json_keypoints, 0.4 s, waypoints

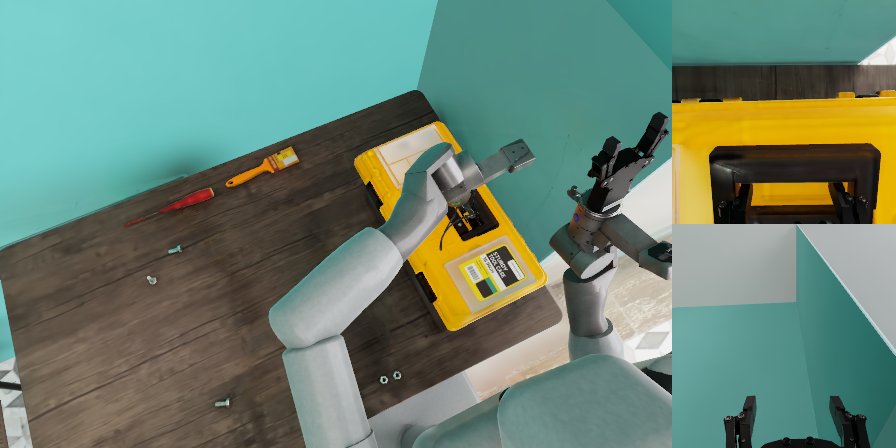R 305 -286 591, 29 2 96, 5 -100 0, 70. L 424 -210 205, 4 -40 -92, -100 -2 -3, 70. Camera 153 210 1118, 35 -16 -92, -42 -91 0
{"right": {"points": [270.4, -287.6, 476.7, 303.0, -240.6, 591.4, 307.8, -330.6, 591.5]}, "left": {"points": [419.7, -162.3, 314.8, 379.1, -210.9, 203.4, 469.1, -209.0, 206.1]}}

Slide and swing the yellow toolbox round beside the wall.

{"right": {"points": [270.5, -287.5, 476.6, 303.1, -240.6, 591.4, 307.9, -330.7, 591.4]}, "left": {"points": [417.2, -133.7, 367.3, 376.5, -183.1, 256.3, 466.3, -181.6, 259.1]}}
